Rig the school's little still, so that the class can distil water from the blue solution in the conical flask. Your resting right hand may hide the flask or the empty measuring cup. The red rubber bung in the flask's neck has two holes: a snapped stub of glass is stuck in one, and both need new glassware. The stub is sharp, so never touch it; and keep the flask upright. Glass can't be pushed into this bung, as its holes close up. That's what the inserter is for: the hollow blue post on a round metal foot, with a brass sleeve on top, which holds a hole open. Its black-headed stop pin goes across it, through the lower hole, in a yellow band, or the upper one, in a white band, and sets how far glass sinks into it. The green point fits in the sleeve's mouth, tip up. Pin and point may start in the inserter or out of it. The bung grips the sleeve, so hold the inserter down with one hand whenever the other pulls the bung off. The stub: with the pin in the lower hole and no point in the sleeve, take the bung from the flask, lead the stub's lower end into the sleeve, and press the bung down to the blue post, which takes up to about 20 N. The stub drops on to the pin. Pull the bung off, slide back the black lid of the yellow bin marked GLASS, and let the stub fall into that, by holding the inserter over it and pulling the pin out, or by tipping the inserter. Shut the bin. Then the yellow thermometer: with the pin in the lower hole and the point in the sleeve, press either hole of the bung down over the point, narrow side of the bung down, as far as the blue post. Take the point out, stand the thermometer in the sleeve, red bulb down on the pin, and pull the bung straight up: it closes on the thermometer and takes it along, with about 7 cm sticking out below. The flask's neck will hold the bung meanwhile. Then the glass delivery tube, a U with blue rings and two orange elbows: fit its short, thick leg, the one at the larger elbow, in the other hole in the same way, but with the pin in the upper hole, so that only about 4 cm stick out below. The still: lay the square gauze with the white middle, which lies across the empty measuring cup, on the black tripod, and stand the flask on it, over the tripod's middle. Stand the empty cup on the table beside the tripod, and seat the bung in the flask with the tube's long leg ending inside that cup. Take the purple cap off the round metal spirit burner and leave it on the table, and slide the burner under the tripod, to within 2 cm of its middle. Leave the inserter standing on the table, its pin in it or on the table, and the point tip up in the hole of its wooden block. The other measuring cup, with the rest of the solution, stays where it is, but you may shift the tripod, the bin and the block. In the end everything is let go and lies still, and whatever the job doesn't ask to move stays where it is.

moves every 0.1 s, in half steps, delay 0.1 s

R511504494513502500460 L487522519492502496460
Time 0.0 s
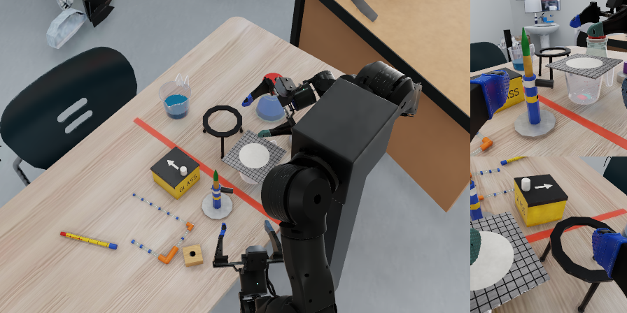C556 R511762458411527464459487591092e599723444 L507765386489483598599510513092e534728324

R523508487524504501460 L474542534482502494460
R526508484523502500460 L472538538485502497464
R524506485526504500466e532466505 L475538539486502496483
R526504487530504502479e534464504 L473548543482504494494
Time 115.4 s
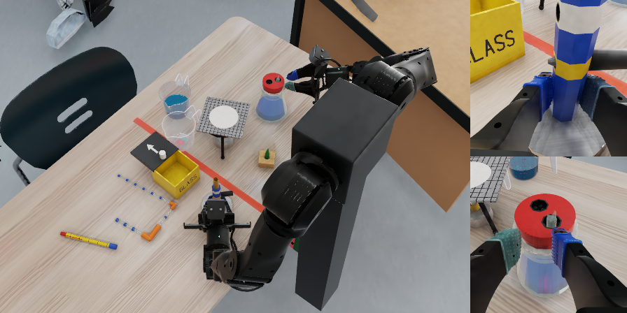C556 R536767497408534518519500598026e604708454 L489794420498520598600500502022e509739349

R505502503 L512522490490502498490
R505502503 L511522488490502498490
R505502503 L512522490490502498490
R504502502 L512522490490502498490
R504500502 L512522490490502498490
L511522488490504498490
R504502502 L511522488490502498490
R504502502 L512522490489502499490
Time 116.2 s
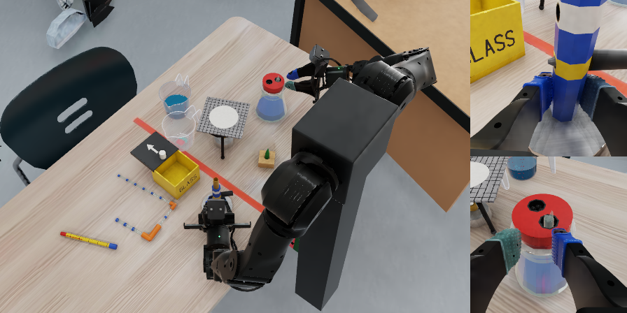C556 R536767497408534518519500598026e604709454 L489794420498520598600500502022e509739349

L512522490489502499490
L512522490490504498490
L512522490490504498490
L512522490490502498490
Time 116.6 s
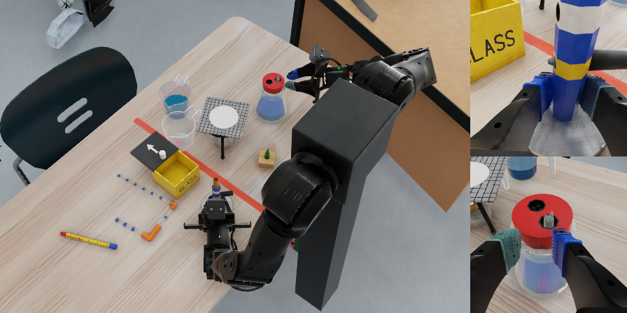C556 R536767497408534518519500598026e604709454 L489794420498520598600500503022e509739349

L512522490489502499490
L512522490489502499490
L512522490490504498490
L512522490490504498490
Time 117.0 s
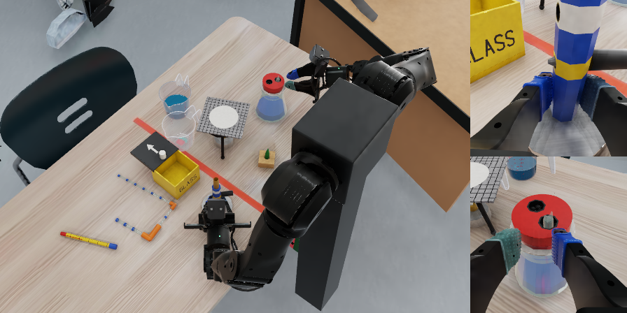C556 R536767497408534518519500598026e604709454 L489794420497520598600500503022e509739349

L512522490492504499490
L511522488489502499490
L512522490489502499490
L512522490490504498490
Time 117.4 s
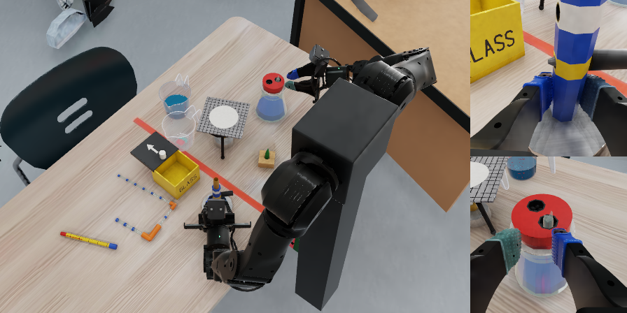C556 R536767497408534518519500598026e604709454 L489794420497520598600500503022e509739349

L512522490490504498490
L512522490489502499490
L511522488489502499490
L512522490490504498490
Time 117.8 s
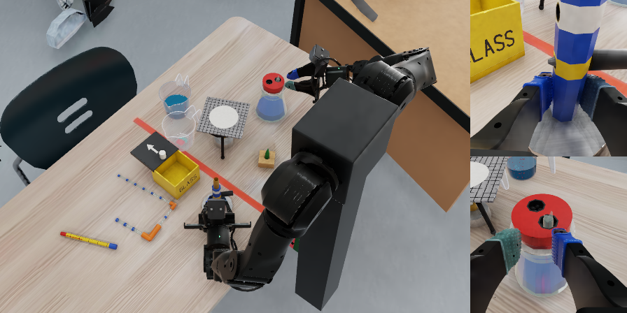C556 R536767497408534518519500598026e604709454 L489794420497520598600500503022e509739349

L512522490490504498490
L511522488489502499490
L511522488489502499490
L512522490490502498490
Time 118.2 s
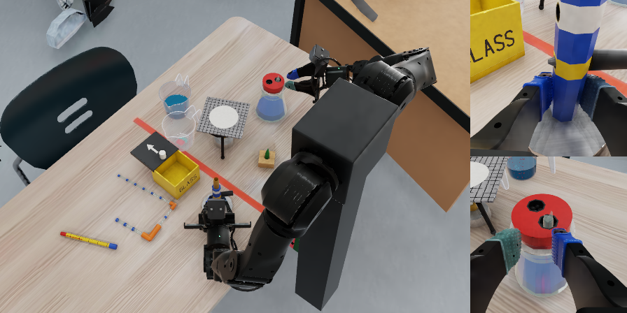C556 R536767497408534518519500598026e604709454 L489794420497520598600500503022e509739349

L512522490490504498490
L511522488490504498490
L511522488492502499490
L511522488489502499490
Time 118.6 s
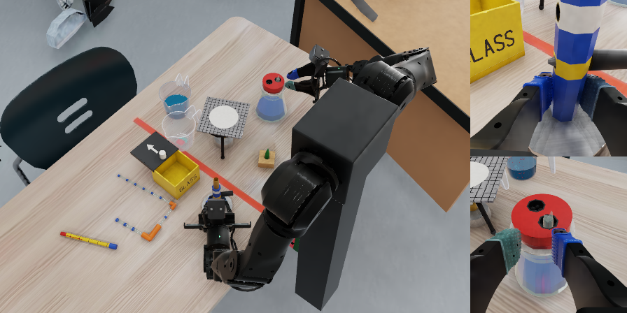C556 R536767497408534518519500598026e604709454 L489794420498520598600500503022e509739349

L512522490489504499490
L512522490490504498490
L512522490490502498490
L512522490489502499490
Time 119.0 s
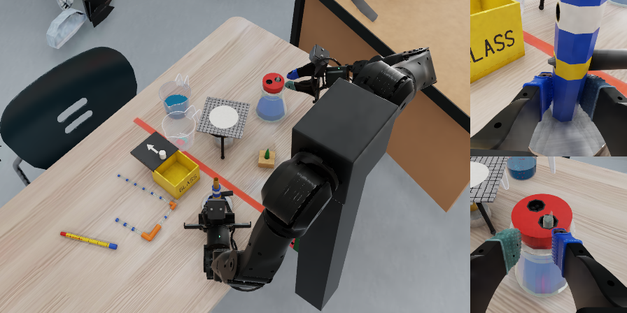C556 R536767497408534518519500598026e604709454 L489794420498520598600500503022e509739349

L512522490489504499490
L512522490490504498490
L511522488490504498490
R500500500500500500540 L511522488490502498490
